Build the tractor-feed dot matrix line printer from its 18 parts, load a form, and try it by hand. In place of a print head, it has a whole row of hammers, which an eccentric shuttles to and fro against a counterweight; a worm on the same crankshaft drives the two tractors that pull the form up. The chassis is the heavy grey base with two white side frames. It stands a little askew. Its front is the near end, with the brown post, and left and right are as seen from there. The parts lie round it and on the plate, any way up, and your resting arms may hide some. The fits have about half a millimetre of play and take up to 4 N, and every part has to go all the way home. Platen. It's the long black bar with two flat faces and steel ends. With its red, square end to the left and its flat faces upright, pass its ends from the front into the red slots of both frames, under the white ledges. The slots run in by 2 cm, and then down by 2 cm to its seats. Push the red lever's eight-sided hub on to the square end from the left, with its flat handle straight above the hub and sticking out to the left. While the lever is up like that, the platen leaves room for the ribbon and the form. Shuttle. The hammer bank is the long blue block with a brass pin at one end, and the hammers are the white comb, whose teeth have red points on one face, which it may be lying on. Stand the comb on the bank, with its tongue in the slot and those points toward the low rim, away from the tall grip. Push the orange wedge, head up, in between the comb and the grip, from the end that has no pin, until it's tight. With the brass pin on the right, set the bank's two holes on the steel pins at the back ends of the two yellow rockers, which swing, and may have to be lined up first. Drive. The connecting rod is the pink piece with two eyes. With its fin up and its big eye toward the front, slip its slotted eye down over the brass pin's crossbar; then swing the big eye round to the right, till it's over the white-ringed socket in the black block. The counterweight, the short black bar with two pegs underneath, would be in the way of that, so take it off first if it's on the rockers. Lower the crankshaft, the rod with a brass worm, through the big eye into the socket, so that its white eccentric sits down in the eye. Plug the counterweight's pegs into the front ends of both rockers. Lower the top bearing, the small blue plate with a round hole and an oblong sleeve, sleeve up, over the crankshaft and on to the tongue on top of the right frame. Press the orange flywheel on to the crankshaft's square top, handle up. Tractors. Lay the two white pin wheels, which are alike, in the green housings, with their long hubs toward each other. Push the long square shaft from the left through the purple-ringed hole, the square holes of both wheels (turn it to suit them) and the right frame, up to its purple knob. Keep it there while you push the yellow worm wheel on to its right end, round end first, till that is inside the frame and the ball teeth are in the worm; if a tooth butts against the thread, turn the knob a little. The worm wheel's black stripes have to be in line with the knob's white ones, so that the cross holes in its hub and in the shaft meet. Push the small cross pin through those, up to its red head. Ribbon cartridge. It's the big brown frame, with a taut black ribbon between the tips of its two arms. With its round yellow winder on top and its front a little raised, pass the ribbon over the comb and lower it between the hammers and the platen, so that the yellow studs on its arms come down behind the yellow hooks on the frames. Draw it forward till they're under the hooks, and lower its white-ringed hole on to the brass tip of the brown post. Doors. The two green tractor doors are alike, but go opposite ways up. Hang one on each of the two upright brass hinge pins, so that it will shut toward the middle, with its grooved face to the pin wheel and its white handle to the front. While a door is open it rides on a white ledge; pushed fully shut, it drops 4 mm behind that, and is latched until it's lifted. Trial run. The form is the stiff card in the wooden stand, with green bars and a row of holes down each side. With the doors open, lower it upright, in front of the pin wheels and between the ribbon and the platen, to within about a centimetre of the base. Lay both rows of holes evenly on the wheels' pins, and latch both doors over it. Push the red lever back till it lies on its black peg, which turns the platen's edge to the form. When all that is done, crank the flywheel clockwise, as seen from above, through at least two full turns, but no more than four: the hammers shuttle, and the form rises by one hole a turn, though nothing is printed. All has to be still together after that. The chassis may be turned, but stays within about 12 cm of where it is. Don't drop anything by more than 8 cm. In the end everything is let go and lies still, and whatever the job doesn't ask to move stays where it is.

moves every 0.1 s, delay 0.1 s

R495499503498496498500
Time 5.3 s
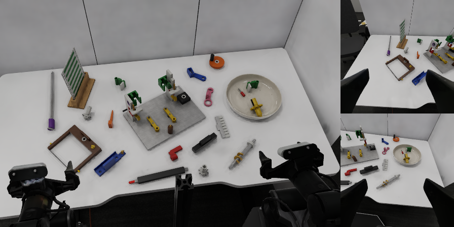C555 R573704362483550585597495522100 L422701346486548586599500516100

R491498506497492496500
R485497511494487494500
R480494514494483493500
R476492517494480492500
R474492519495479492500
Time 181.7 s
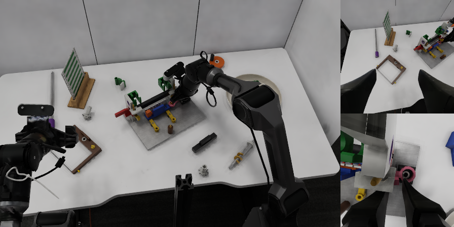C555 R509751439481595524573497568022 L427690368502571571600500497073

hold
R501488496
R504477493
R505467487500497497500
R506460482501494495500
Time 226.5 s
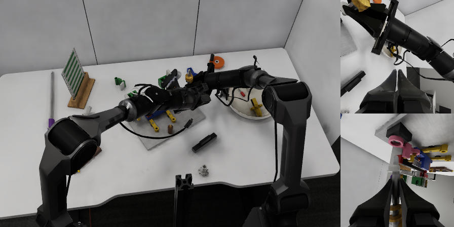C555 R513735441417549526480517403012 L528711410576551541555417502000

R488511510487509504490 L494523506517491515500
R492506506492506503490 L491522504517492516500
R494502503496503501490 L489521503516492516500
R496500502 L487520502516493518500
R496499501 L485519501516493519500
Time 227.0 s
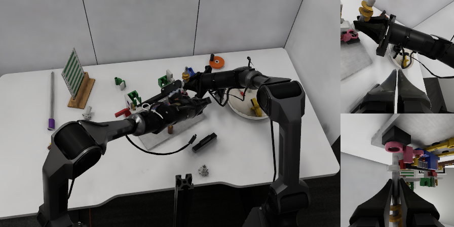C555 R510739445417549527469500405012 L525719411558553561573432489000

R497500501 L483518500515493519500
R497501500 L481517500514493519500
R497500500 L480516499513493520500
R498500500 L479515498513493520500
L478513498512493521500
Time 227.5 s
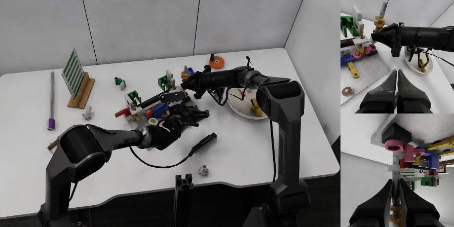C555 R509739445417549527469499405012 L519724411542552574587454484000

L478512498512494521500
L479511499511494522500
L479510500511494522500
L483511508510494520500
L488512515508494516500
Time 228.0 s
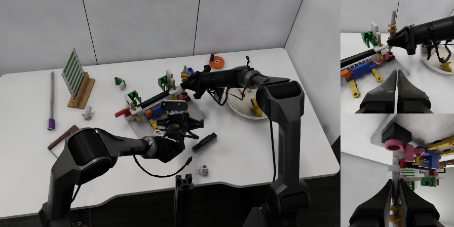C555 R509739445417549527469499405012 L510728410520548585598486485000

L493510517507495512500
L498506516505497507500
L499504515503497503500
L501503513502498502500
L502502512
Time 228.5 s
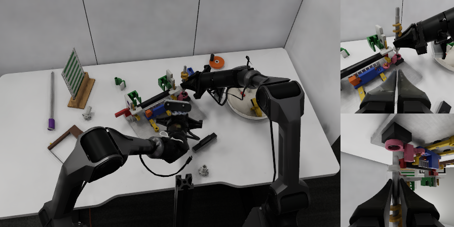C555 R509739445417549527469499405012 L508732415511546588599500488000

L503503511
L503504510
L504504510
L503504508
L503503505
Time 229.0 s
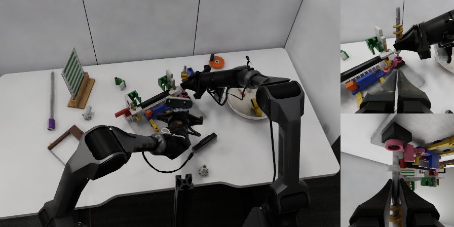C555 R509739445417549527469499405012 L509733418509545589599501489000

L503502503
L503501502
L503501502
L502501501
hold
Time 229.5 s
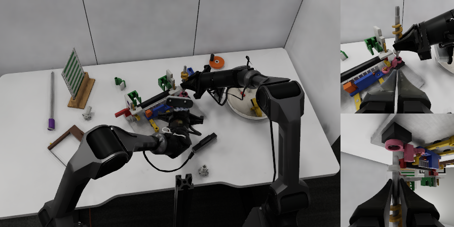C555 R509739445417549527469499405012 L509733420509545589599501489000

hold
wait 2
R500507501500502500490
R500513502
R500515502
R499516499
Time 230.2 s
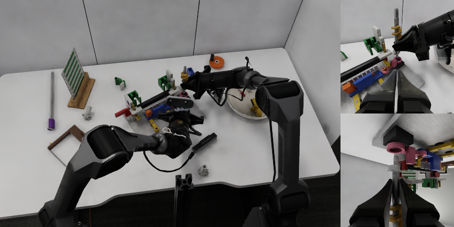C555 R509740446418549528467500405012 L509733420509545589599502489000

R497510497
R495505496
R494502495
R495502495
R497502496
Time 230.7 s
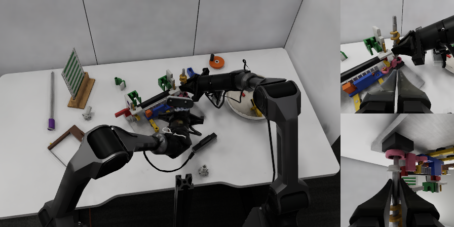C555 R508743446418549528467500406012 L509733420509545589599502489000

R499501497
R499501497
R499501497
R502500499499501500490
R505499501
R507498503
R507497503
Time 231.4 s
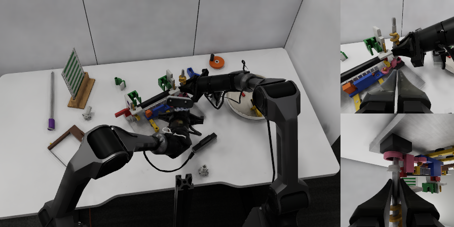C555 R507744445418550528467499406012 L509733420509545589599502489000

R505493501
R505490500
R504490500
R504491500
R504494500
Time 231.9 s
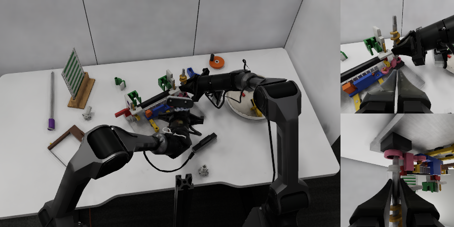C555 R508743445418550528467499406012 L509733420509545589599502489000

R504495500
R504495500
R504495500
R502496499
R501498499
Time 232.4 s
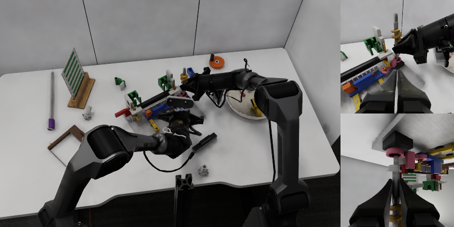C555 R509742446418550529466500406012 L509733420509545589599502489000

hold
hold
hold
hold
R499502498500501500490
R498503498500502500490
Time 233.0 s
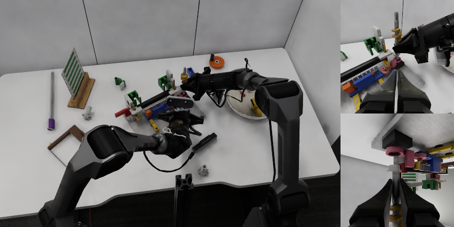C555 R509741445418550528467499406012 L509733420509545589599502489000

R499504498500503500490
R499503500501504500490
R500502502502504500490
R499502502501503500490
R498501502
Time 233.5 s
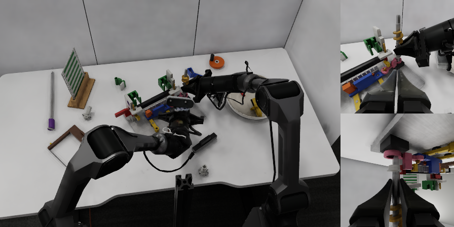C555 R510742444418549530464498407012 L509733420509545589599502489000

R498500502
R498501502
R498501502
R498501502
hold
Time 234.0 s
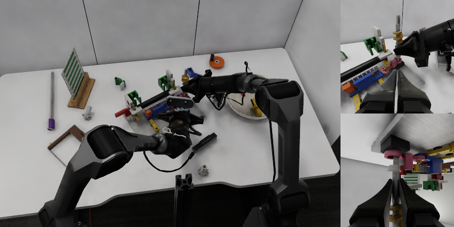C555 R510742445419549531463498407012 L509733420509545589599502489000

hold
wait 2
R500502500
R500504500
R500504500
R500504500
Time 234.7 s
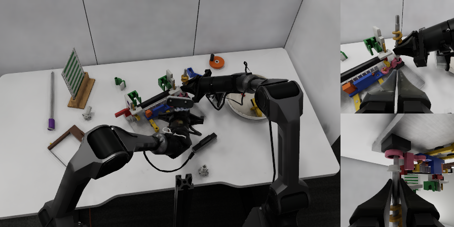C555 R509742445419549532462499407012 L509733420509545589599502489000

R500506500
R500508499
R500509499
R500509499
R500509499
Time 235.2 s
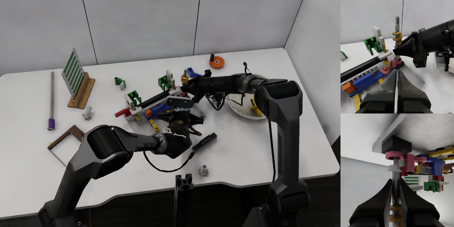C555 R509743445419549533462499407012 L509733420509545589599502489000

R500509499
R500508499
R500506498
R500505498
R500505498
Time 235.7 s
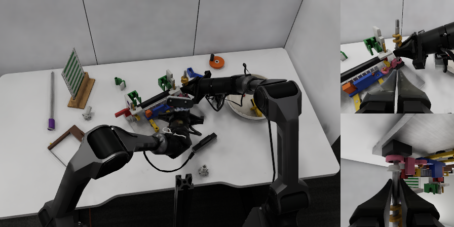C555 R509745445419549533462500407012 L509733420509545589599502489000

R500505498
R500504498
R500503499
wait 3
R500504499
R500507499
R500509499
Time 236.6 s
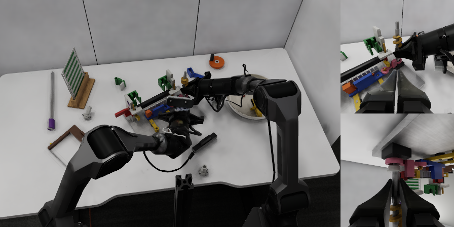C555 R509746445419549532462499407012 L509733420509545589599502489000

R500509499
R500506499
R500503499
R500503499
R500502499
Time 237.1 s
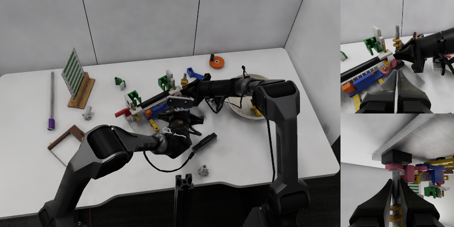C555 R509748445419549533462499407012 L509733420509545589599502489000

R500502499
R500502499
R500502499
R500502499
R500502499
R500502499
R500502499
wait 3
R500501499
R500500500
R500500500500500500514
R500500500500500500507
hold
R499495501
R499492502
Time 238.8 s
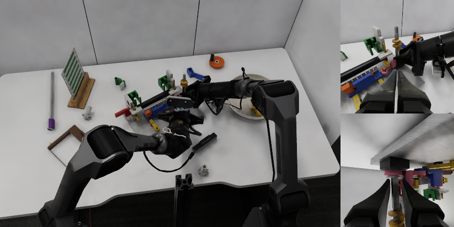C555 R509750444419550532462497407019 L509733420509545589599502489000

R500492502
R500493502
R511487499
R522482495
R531478491
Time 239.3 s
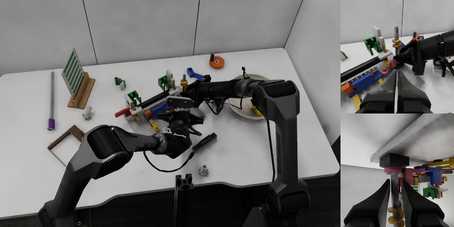C555 R510748444419549532463498407019 L509733420509545589599502489000

R538477490
R532481492
R529479488502499499500
R528477484504496498500
R529475483505495497500
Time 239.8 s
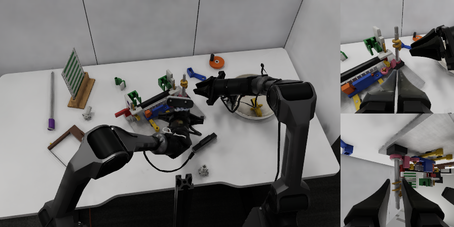C555 R522739440419549533463501407019 L509733420509545589599502489000

R525472481510492494500
R521470478513489492500
R516471477516487490500
R513473478517486489500
R512477479517486488500
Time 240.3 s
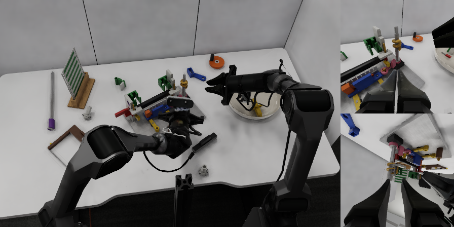C555 R530727433419550530474517405019 L509733420509545589599502489000

R511479479517486488500
R511481480517487488500
R510482480517487488500
R510483481517487487500
R511483481517487487500
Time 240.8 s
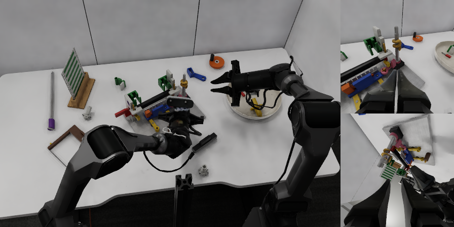C555 R533716424421555528500545411019 L509733420509545589599502489000

R510485481517487486500
R509486481516487486500
R510487481516487486500
R510487482517487486500
R511488482517487486500
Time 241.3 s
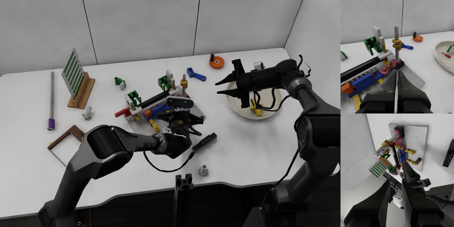C555 R536709417427562528525563426019 L509733420509545589599502489000

R511488483517487486500
R512489483516487485500
R512489483516487485500
R513489483516488484500 L510498500500504498500
R513490483517488484500 L520496500500508495500
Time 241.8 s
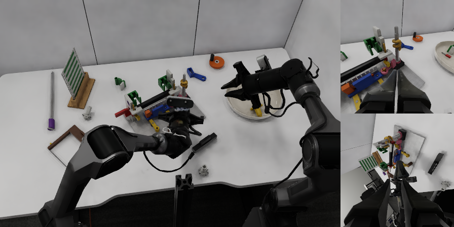C555 R540703410433568531548571449019 L509733420509544589599502489000

R513490484516489484500 L534494498498514492500
R514491485516489484500 L543494496497518491500
R511494490511492488500 L534496496497515493500
R511495490511492488500 L534496494497515493500
R512494489512491487500 L536497491496517493500
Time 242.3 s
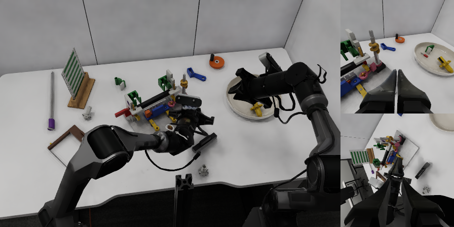C555 R544698404441572536566569470019 L521731419527544586596493473000

R510495491510493489500 L528498493496514495500
R511494490511492488500 L530498489495516496527
R513493488512492486500 L533498486494519497527
R516492486515490483500 L536500480492522498518
R518491485515490482500 L536501476490523499500
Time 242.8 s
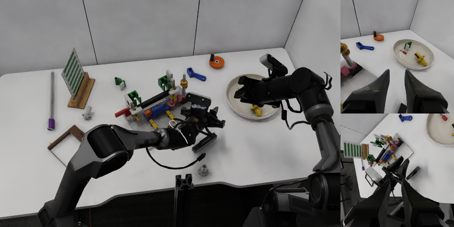C555 R548695398448575541580560491019 L536729414551545573586483451025

R519491485515490481500 L530505473489522502500
R519491485515491481500 L525508472489522505500
R520492485515491480500 L516511472489521508500
R520492485515492480500 L509514472489520511500
R521492485515492480500 L500517474489517514500
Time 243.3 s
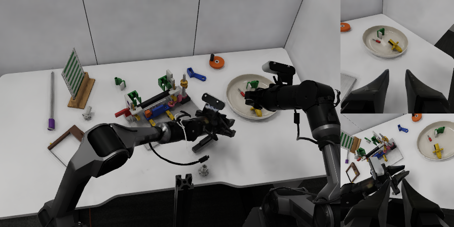C555 R555691391460577551591538514019 L548731403567557548568478430027

R521492485515493480500 L494518476489516516500
R521494486514493480500 L485519481490512519500
R520496486513494481500 L478520486491510521500
R514504490511496485500 L470519492492506523500
R506509493508498491500 L466518496493503523500
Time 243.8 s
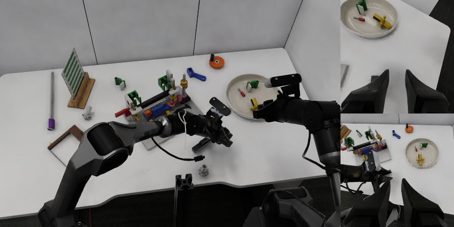C555 R562688384473574561595510530019 L545738394559577526557483420027

R503506499506501496500 L473513499495501517500
R503501504504502499500 L475509501497499515500
R503497506504502500500 L477506503498498513500
R502495507504502500500 L478505503498498512500
R501495506503501500500 L480505503498498510500
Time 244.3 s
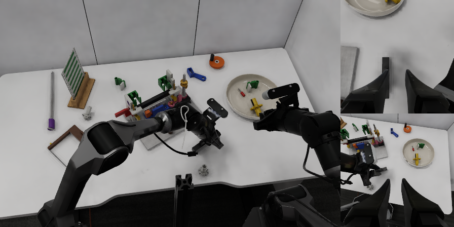C555 R563692381476574563595503532019 L535742393540589521559493419027

R501495506503502500500 L485504502498499507500
R501496505 L487503503498498506500
R501497504 L488502503499498506500
R501498503 L487501503499498506500
L487501503499498506500
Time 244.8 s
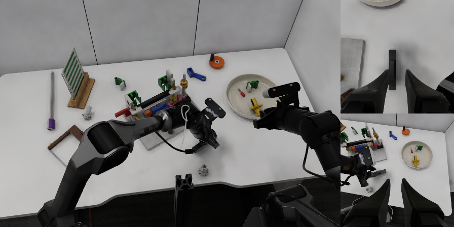C555 R563691382477572565595503531019 L531743394532592521560497420027

L487501503499498506500
L489501503499498505500
L492501503499498503500
L494501502
L495501501
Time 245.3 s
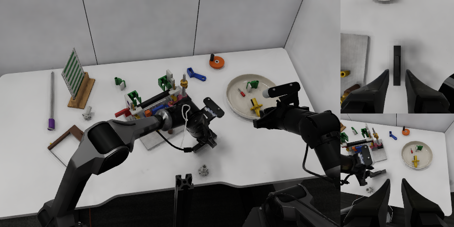C555 R563691382477572566595503530019 L528743394526594521561501421027

L496501501
L496501501
L496501501
L498500501
hold
hold
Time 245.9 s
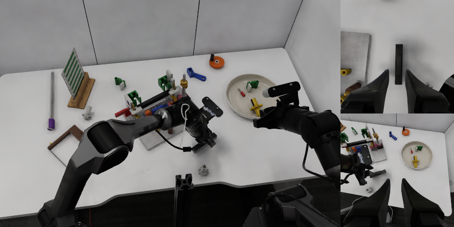C555 R563690383477572566595503530019 L527744395525595521562501421027

hold
hold
L503508501
L505514502500501499500
L506514502
L507513503
